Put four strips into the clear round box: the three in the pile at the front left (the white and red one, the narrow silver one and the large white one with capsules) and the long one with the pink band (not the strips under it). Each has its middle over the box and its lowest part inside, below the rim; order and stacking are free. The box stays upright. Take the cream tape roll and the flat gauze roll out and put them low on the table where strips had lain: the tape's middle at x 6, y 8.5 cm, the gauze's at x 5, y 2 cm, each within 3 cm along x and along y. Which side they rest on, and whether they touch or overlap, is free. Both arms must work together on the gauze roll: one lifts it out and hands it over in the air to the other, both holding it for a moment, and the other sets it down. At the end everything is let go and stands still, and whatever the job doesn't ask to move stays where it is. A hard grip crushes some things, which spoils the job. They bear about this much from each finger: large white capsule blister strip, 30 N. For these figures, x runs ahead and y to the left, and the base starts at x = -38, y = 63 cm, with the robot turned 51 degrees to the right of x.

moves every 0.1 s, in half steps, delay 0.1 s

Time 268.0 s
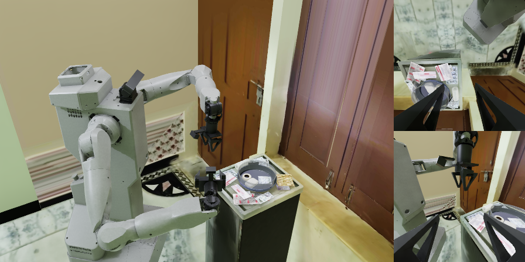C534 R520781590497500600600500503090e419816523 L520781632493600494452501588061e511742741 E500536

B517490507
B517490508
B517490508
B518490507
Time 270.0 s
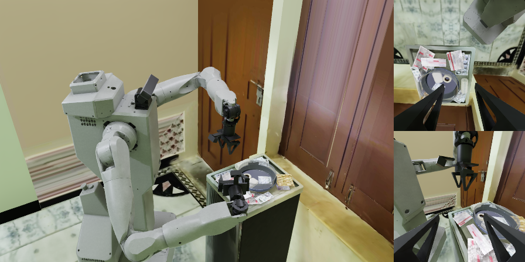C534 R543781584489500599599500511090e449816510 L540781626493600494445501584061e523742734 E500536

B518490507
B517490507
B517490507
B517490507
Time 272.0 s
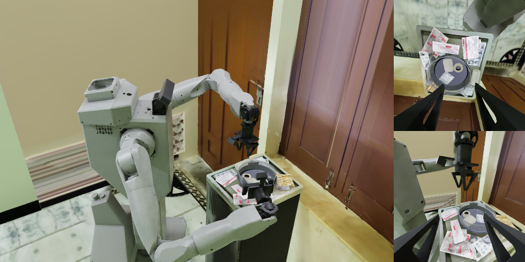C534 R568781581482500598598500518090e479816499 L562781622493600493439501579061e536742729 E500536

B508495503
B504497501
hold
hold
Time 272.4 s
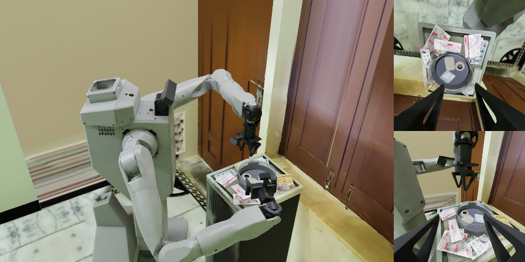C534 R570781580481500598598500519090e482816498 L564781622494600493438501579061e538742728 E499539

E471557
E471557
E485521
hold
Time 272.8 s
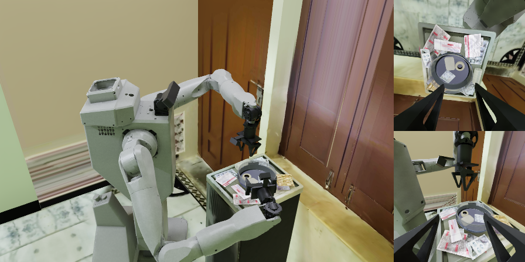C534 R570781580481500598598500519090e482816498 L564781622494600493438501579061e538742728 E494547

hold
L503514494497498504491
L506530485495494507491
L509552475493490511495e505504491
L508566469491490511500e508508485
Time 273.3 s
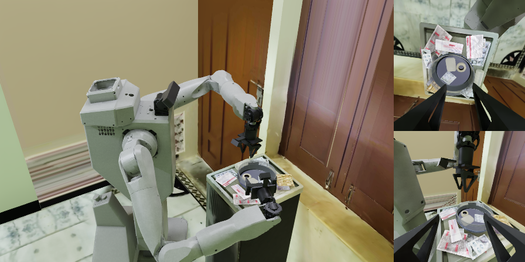C534 R570781580481500598598500519090e482816498 L565787619489599489436501577052e538745727 E494547

L507546475495494507500
L508538473493492507500
L510552470491490509500
L508562471491490511500
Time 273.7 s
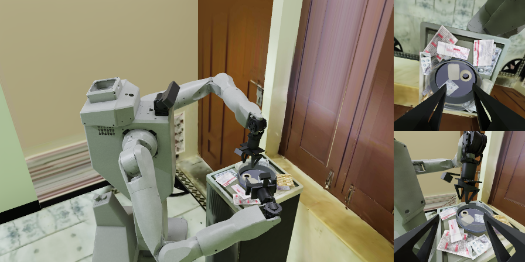C534 R570781580481500598598500519090e482816498 L567795615486598484432502573052e539748726 E494547

L500552484495492511500
L499540490499496506500
L501534492
L503528492
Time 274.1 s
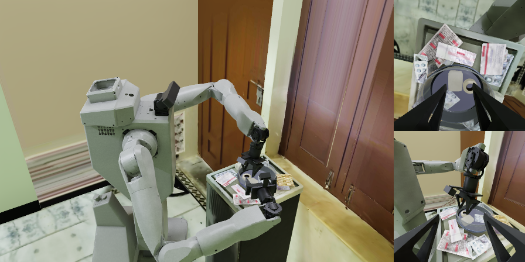C534 R570781580481500598598500519090e482816498 L568807612481596481429500570052e540756724 E494547

L499526492
L499522494
L499516496
L500510498
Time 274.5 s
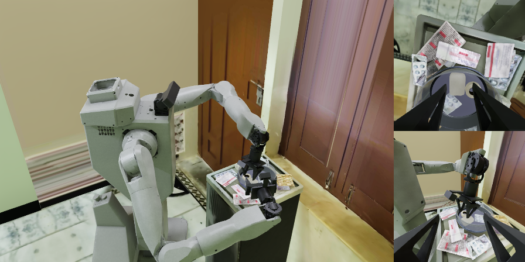C534 R570781580481500598598500519090e482816498 L568811611481596481429500570052e540758723 E494547

L500510498e498518500
L502512498e498522500
L496518499
L496516501
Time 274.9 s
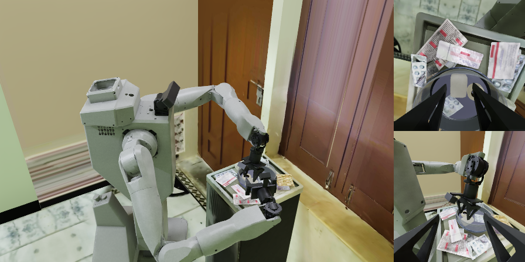C534 R570781580481500598598500519090e482816498 L568813610482596480429501570052e540761723 E494547

L500508500
hold
hold
hold
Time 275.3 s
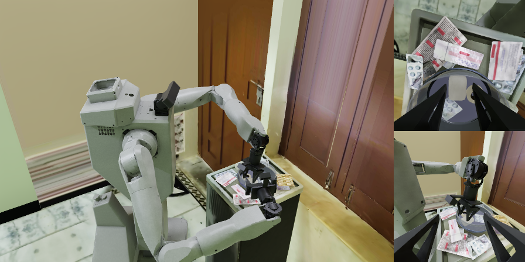C534 R570781580481500598598500519090e482816498 L568814611481596480429500570052e540762723 E494547

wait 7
L500496500
L500496500
hold
L500496500
hold
L500496500
L500496500
hold
hold
hold
L500496500
hold
hold
L500496500
L500502500498498500500
L502508498
L502508498
L504508497
L506510499
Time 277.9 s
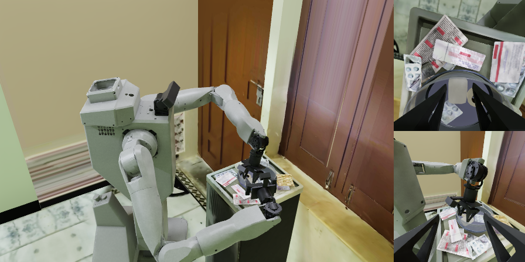C534 R570781580481500598598500519090e482816498 L568816610481596480428501570052e540763723 E494547

L504508497498498500500
L500510498
L500510500
L500508500e498516498
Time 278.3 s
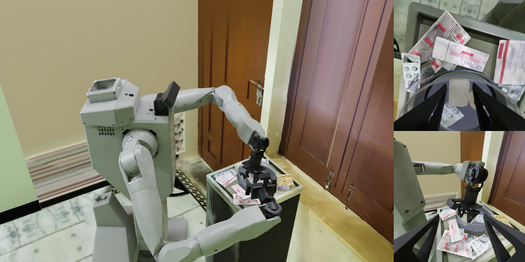C534 R570781580481500598598500519090e482816498 L569818610481596479428501569052e540765722 E494547

L502508500e498518498
L498514500
L500508502
hold
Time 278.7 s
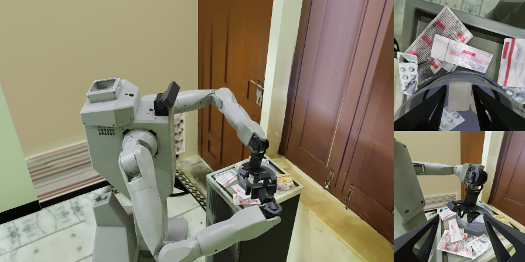C534 R570781580481500598598500519090e482816498 L569821610482596479427501569052e540768722 E494547

hold
L500496500
L500496500
L500496500
L500496500
L500496500
L500496500
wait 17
L500496500500500500495
L500496500500500500495
L500496500500500500492
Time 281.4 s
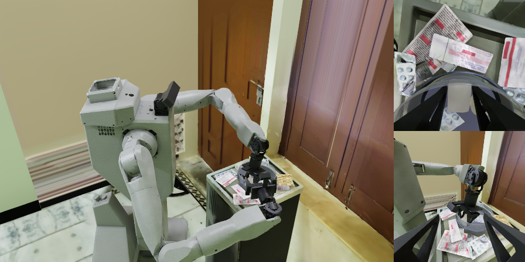C534 R570781580481500598598500519090e482816498 L569821610482596479427501569047e540768722 E494547

L500496500500500500492
L500496500500500500492
L500496500500500500492
L500496500500500500492
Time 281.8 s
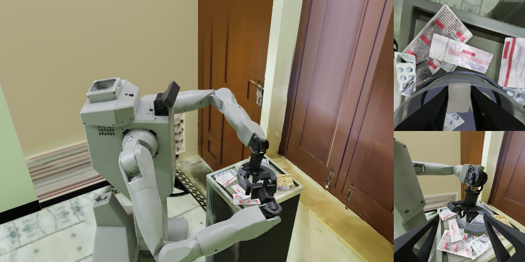C534 R570781580481500598598500519090e482816498 L569821610482596479427501569040e540768722 E494547

L500496500500500500495
L500496500500500500495
L500484500500500500506
L500472500
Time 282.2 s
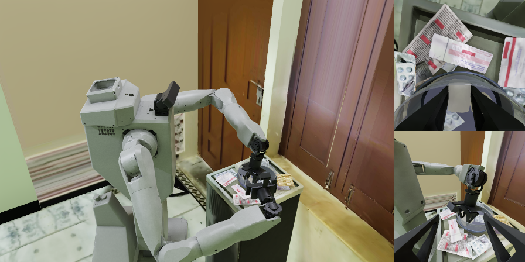C534 R570781580481500598598500519090e482816498 L569821610481596479427501569040e540767722 E494547

L502450502
L504428501
Re498482488 L506420503
Re498478486 L507426507
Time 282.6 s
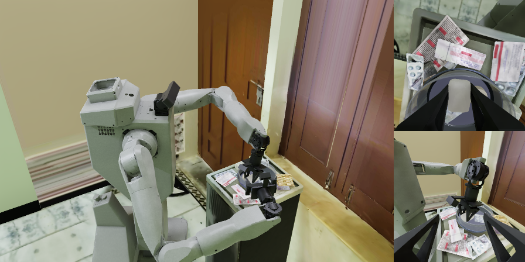C534 R570781581480499598598500520090e482815498 L569811610481596479428501570040e540764723 E494547

R501494496 L503450510493502495500
R502492498 L501466508485504492500e484484534
R500496502 L495478509474506487500e475502552
L495480511470508486500
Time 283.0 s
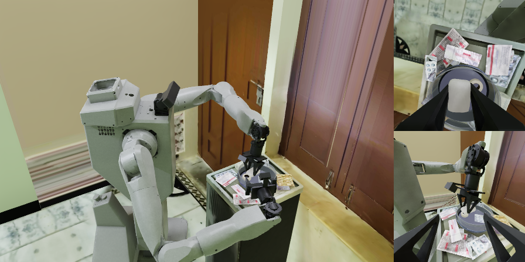C534 R570781580481500598598500519090e482813496 L569802610486594469431513571040e538761728 E494547

Re498480488 L491480511466510486500
Re498480486 L491486509466510486500
R501496496 L487488510468510486500
R502494498 L487486510468510486500
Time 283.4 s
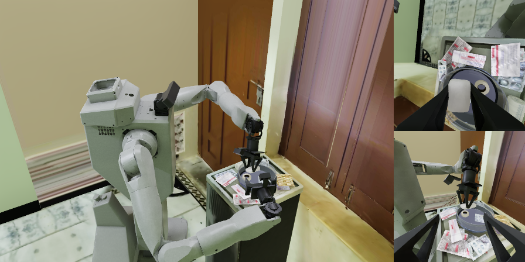C534 R570781580481500598598500519090e482812495 L568798610493585448440538570040e531766738 E494547

L487484510468508484500
L489486510468508484500
L487488510468510486500
Re498482488 L487488508468510486500
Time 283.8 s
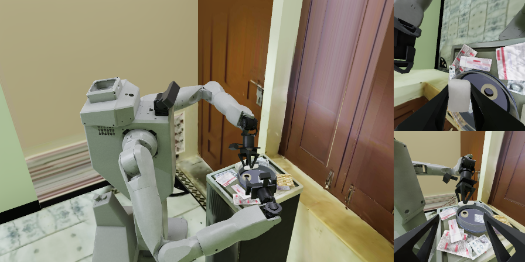C534 R570781581481500598598500519090e482812495 L566794610498572431450559563040e525771747 E494547

R500496500e498480486 L487488508468510486500
R501494496 L489488510468510486500e458538532
R502492498 L489488510468508484500e459538528
L487492506468508486500
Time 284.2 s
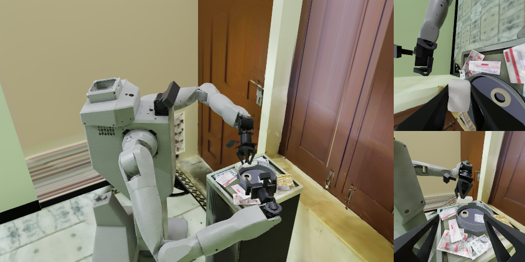C534 R570781581481500598598500519090e482810494 L564788611500550413465581547040e516778754 E494547

R492500517 L483494506470510488500
R488500532 L487488506468510486500
R479504553 L489484508468510484500
R474504562 L489490508474510487500
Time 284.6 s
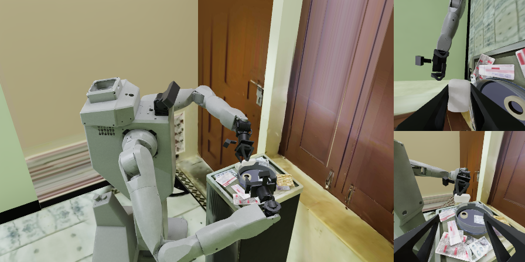C534 R570780585482500598598499518090e482811494 L561786611497528404478593528040e511784757 E494547

R477506552 L493496505483506492500
R481506543 L494492503483504494500
R487504536500502500500 L497490504483504494500
R486504534 L497494504487504494500
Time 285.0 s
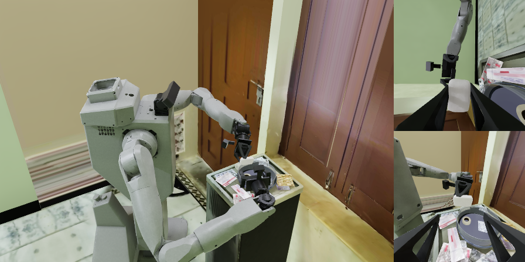C534 R566781593482500598598498518090e482813496 L559784611494517402484597518040e508787758 E494547

R486504528 L499498504489504495500
R489502524 L498494502489502495500e492518497
R494502515 L500496502494500499500e494514497
R494502515 L496498501492502499500
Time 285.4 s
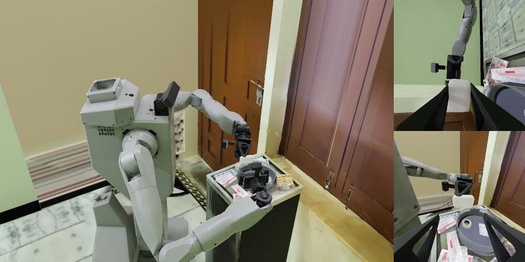C534 R564781597483500598598498517090e482814497 L559783612493510401489599510040e506790758 E494547

R494504517 L492494499487506494500
R492502519 L494494499485506492500
R490502519 L494494499485506494500
R494502515 L496496499490504497500
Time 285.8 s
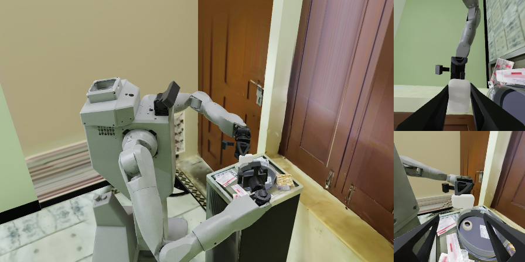C534 R564781600483500599599498517090e482815497 L558782612489500401494600501040e505793758 E494547

R495502509 L498496498
R499502504
R499502504 L500494500
R499502504 L500496500
R499502504 L500496500
L500496500
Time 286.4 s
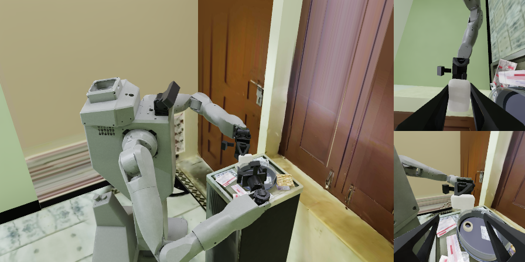C534 R563782601482500598598499518090e482815498 L558782612489498401494600499040e505794757 E494547

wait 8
R500496500
R500496500
R500496500
R500496500
R500496500
R500496500
hold
hold
hold
hold
hold
R500494518
R503492536
R500492530
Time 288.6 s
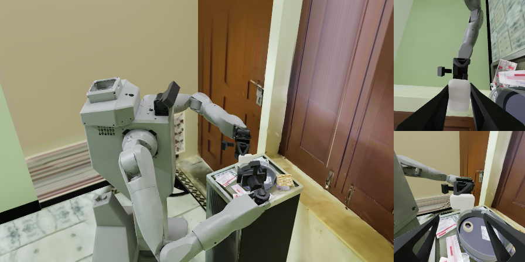C534 R563783604483500599599500517090e483816499 L558782612489498401494600499040e505795757 E494547

R497486527
R499488524
R499490524
R499492522
